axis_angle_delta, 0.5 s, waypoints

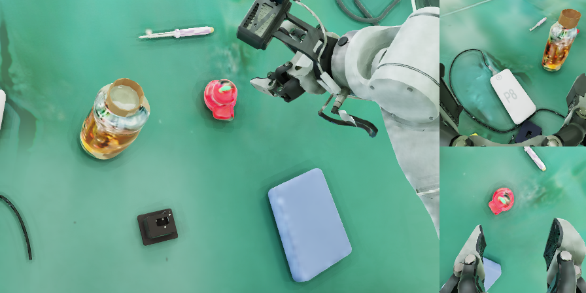R 458 -142 182, 38 27 -89, 81 -56 18, 71. L 349 282 202, 74 -63 -22, -64 -77 4, 121. Camera 154 201 852, 25 -35 -90, -10 -94 33

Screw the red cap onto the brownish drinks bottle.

right position: 0.3 3.3 -5.4; rotation: -0.50 0.36 0.78 35.6; gripper: 7.0
left position: -0.2 -11.1 -2.4; rotation: -0.51 -0.61 -0.60 18.7
